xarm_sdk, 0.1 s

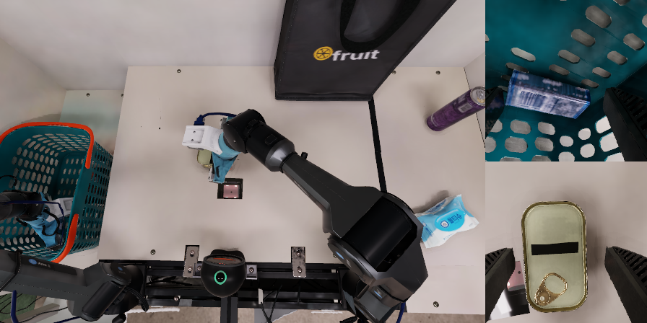R 321 70 200, 9 32 -94, 99 -16 4, 84. L 133 597 32, -19 30 -93, -88 -47 3, 93. Camera 118 -10 844, 28 2 -96, 1 -100 -1
right.set_servo_cartesian([321.3, 69.8, 200.2, 177.4, -19.2, 81.7])
right.set_gripper_position(760)
left.set_servo_cartesian([132.7, 596.9, 32.2, 178.4, 20.9, -62.8])
left.set_gripper_position(840)

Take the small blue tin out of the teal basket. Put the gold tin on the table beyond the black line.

right.set_servo_cartesian([319.4, 72.6, 174.9, 177.9, -18.5, 81.8])
right.set_gripper_position(750)
left.set_servo_cartesian([134.4, 604.7, 22.1, 179.1, 21.4, -62.6])
left.set_gripper_position(841)
